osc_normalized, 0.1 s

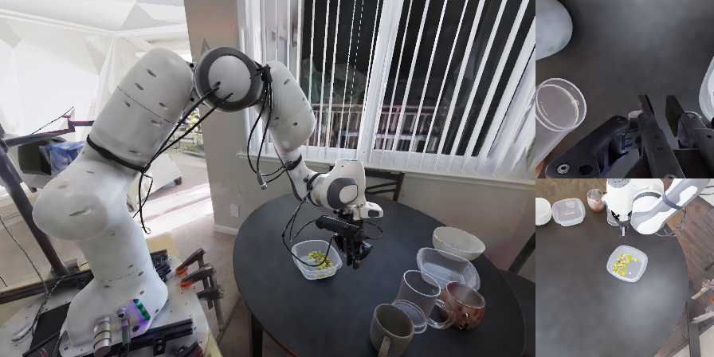R 597 -218 116, -3 -24 -97, -2 97 -24, 19. Camera 71 -507 663, 51 76 -41, 83 -56 -1

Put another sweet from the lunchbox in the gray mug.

[0.010, 0.162, -0.019, -0.031, -0.013, 0.097, 0.56]
